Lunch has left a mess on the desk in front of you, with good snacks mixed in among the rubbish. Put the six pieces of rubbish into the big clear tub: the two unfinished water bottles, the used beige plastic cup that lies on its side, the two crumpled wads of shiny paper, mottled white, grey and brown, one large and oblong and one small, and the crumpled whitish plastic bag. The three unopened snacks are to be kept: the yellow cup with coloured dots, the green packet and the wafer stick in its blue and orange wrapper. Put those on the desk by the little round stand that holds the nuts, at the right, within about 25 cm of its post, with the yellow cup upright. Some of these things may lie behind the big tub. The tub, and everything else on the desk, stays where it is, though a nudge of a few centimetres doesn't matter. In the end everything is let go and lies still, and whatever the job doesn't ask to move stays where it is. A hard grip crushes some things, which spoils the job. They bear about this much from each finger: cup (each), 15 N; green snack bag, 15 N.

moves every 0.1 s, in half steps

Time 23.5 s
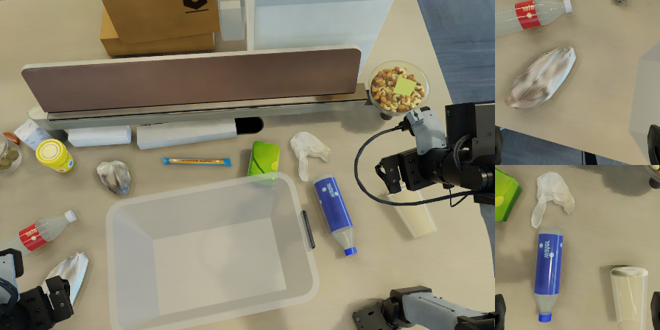C567 R576664320481588545594502535098 L408665259484589543594501534098

R495518502498498499500
R488534504496496500500
R479554516497494501500
R471560525504490501500
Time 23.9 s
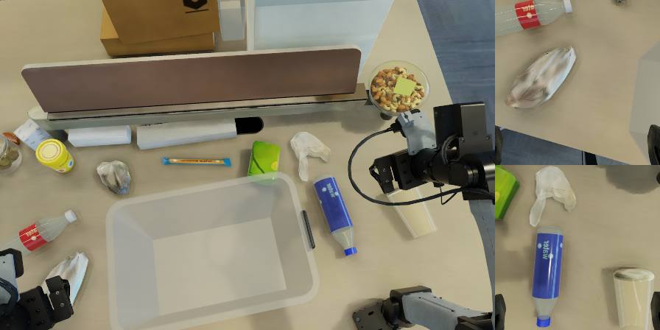C567 R575669322481589542593503536098 L408665259484589543594501534098

R474544518504492501500
R473540520506492502500
R469540531511490504500
R465554536509490504500
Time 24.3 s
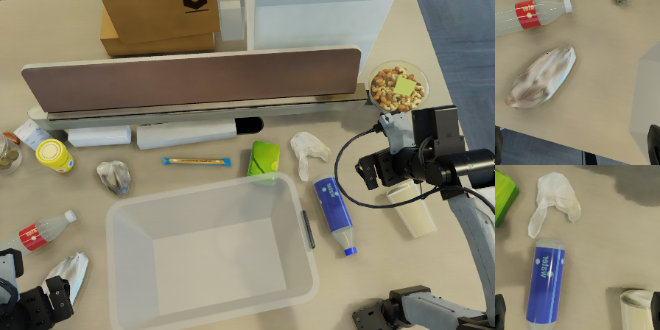C567 R571679328479587545592502540098 L408665259484589543594501534098

R463558535507488505500
R460562536507488505500
R460568536504488506500
R459570534502486505500
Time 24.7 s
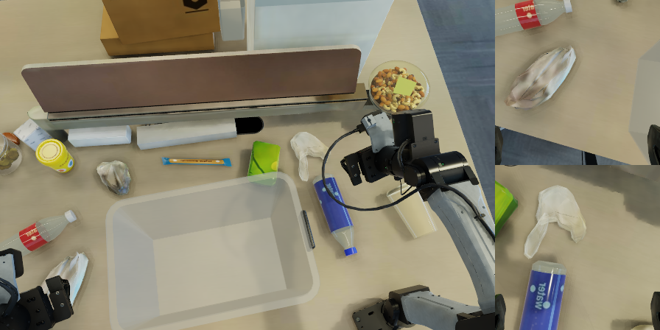C567 R566690337475583549590501544098 L408665259484589543594501534098

R457568535502486505500
R457568535502486505500
R455570534504486506500
R457570535504484506500
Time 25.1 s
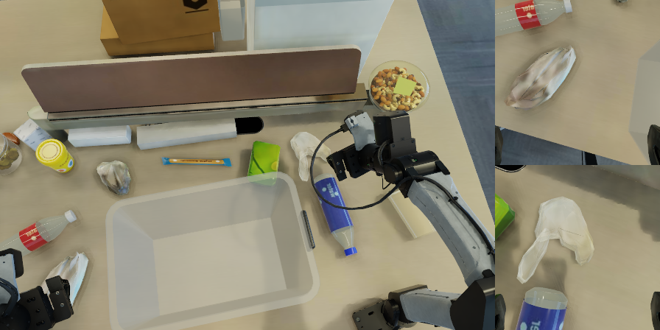C567 R560702345471580552587500549098 L408665259484589543594501534098

R456570532502484505500
R456570532502484505500
R456568532504484506500
R458564531504486506500
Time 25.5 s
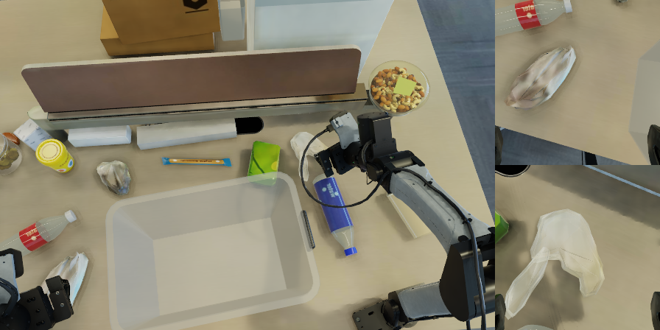C567 R555713352466577554584500554098 L408665259484589543594501534098

R466548517500488504500
R470540512499490502500
R470530516501492503500
R472528517501492503500
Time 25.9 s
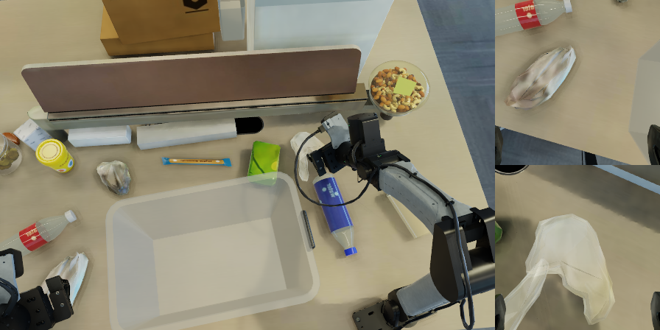C567 R552719355464577553583499556098 L408665259484589543594501534098

R475526516501494503500
R475514516503494503500
R475510514503494503500
R477506515503496503500
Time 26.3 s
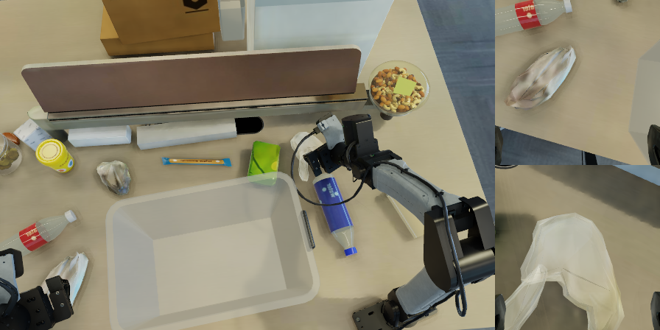C567 R550724357464577553582500557098 L408665259484589543594501534098

R478504517505496504500
R478502519505496504500
R480502518503496503500
R482496514503496503500
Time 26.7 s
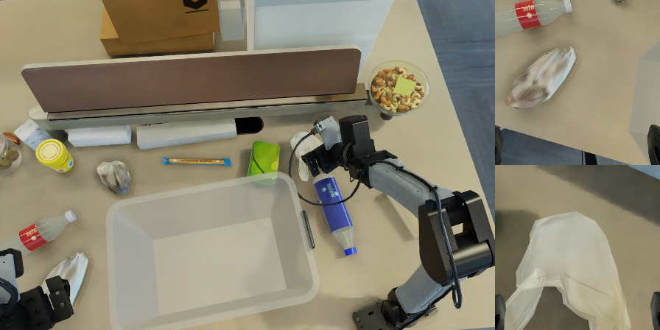C567 R549727358464577552582500557098 L408665259484589543594501534098

R482488514505496504500
R481480516507496505500
R481480516507496505500
R482480514507496505500
R482482514507496505500
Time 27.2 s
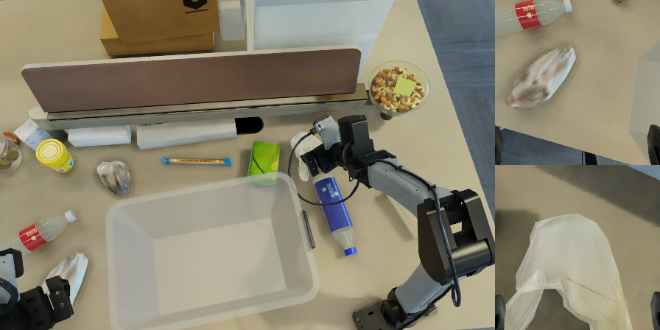C567 R549727359463577553582499558098 L408665259484589543594501534098

R485484511505498504500
R491490507
R494496504
hold
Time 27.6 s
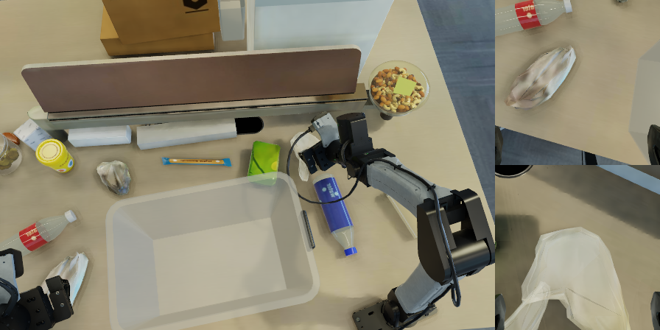C567 R547725360462575553581499559098 L408665259484589543594501534098

hold
hold
hold
R493510502
R486522503
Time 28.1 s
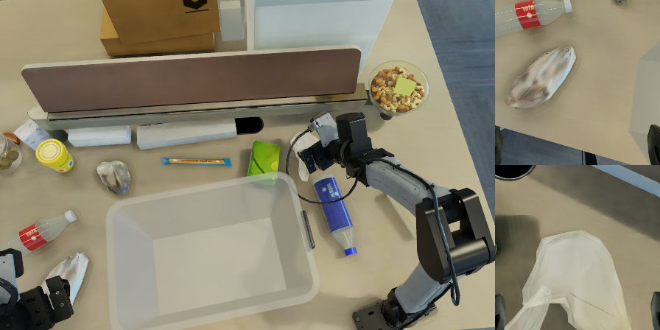C567 R546725361461575554581499559098 L408665259484589543594501534098

R484530509
R489532513
R490530520
R491526522
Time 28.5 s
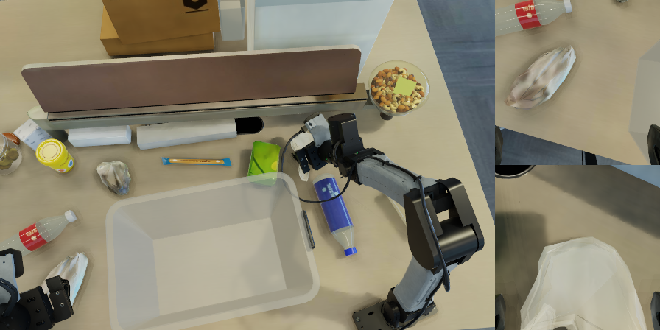C567 R543731363460575553580501560098 L408665259484589543594501534098

R493526519
R496524516
R499518515
R501514513
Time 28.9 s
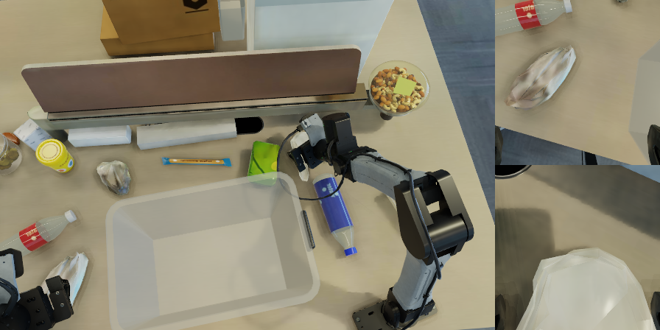C567 R541734365460575553580501560098 L408665259484589543594501534098

R501514513
R502516511
R500518511
R502512507
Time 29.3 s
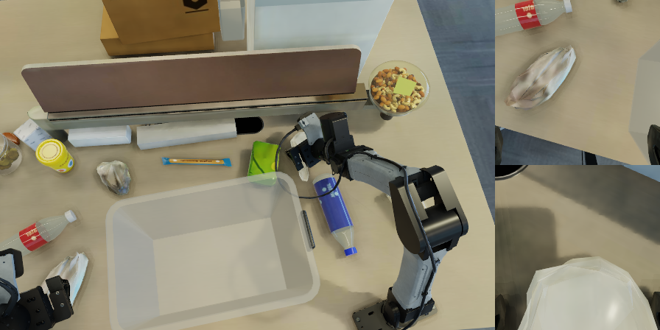C567 R539736367459575553580501560098 L408665259484589543594501534098

R505506504
R507504503
R507504503
R507504503
R509504504
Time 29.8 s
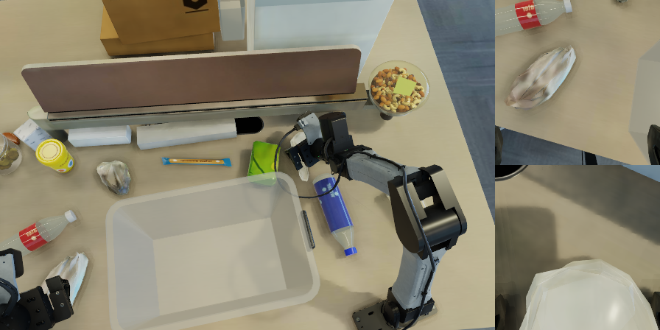C567 R539736367460575553580501560098 L408665259484589543594501534098

R508504501
R506504502
R504504500
hold
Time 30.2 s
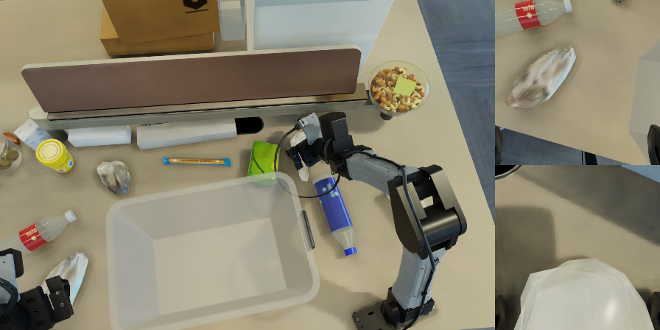C567 R540736367461575553581500559098 L408665259484589543594501534098

hold
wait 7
R501502498498500499460
R501502498498500499460
R501502498498500499460
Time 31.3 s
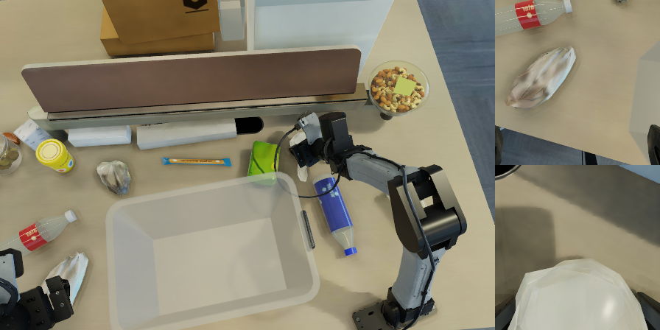C567 R540736368461575554581500559076 L408665259484589543594501534098

R501502498500500500460
R501502498500500500460
R501502498498500499460
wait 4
R499478502502500501490
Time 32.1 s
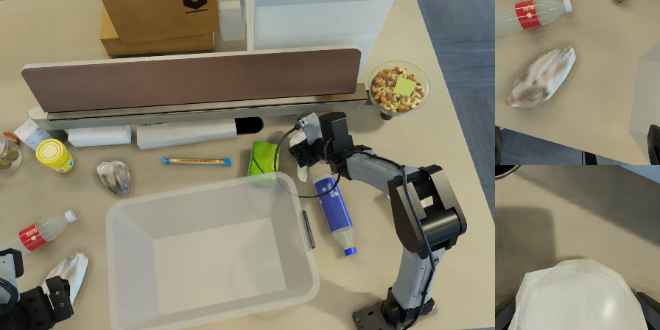C567 R540736368461575553581500559076 L408665259484589543594501534098

R498456506506500502490
R500418500507500503490
R501382492509502505490
R500342483512504507490
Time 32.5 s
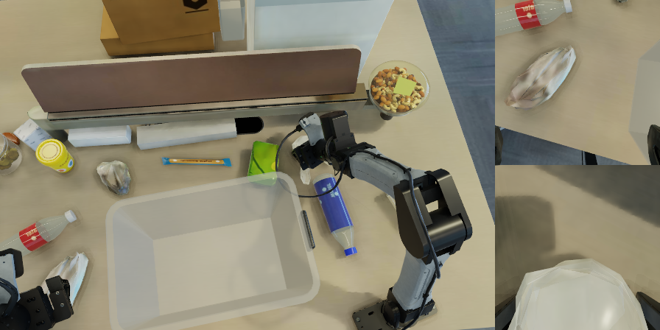C567 R542733363464580548581502558076 L408665259484589543594501534098

R494352500520502510490
R493342495519502512490
R497348473512504509490
R500336455507506509490
